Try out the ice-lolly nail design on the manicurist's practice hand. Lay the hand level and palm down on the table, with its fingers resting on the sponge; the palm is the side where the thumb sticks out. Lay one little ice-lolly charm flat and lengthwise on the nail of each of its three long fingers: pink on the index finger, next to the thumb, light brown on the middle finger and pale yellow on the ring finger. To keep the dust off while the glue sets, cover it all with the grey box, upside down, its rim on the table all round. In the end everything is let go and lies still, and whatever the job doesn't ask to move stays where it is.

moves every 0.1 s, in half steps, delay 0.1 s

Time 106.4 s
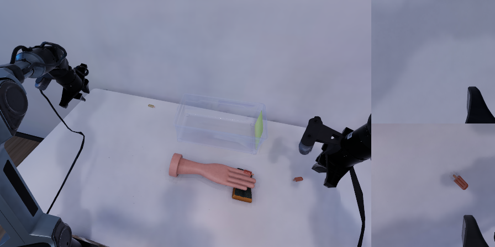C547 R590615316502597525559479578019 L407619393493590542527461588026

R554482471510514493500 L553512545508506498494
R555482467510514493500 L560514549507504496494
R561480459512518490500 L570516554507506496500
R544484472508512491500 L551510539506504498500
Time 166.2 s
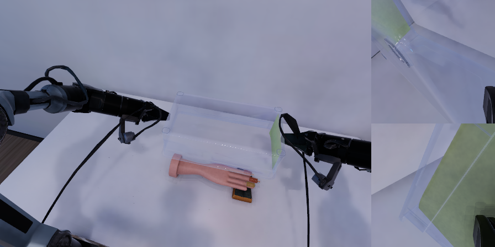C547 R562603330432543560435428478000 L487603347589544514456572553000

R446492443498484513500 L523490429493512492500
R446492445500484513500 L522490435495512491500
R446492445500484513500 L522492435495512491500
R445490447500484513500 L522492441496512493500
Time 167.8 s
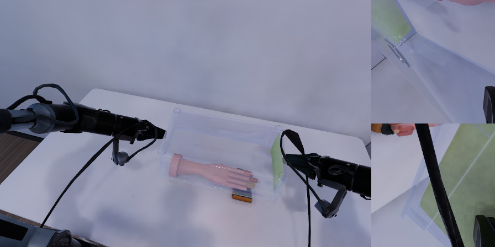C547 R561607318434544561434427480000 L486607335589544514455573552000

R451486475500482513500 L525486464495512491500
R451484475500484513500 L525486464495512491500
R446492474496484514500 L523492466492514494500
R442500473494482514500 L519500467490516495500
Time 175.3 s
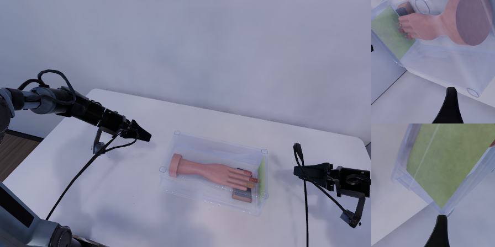C547 R572617314426549546437426476059 L470617340581559496455566560059

done
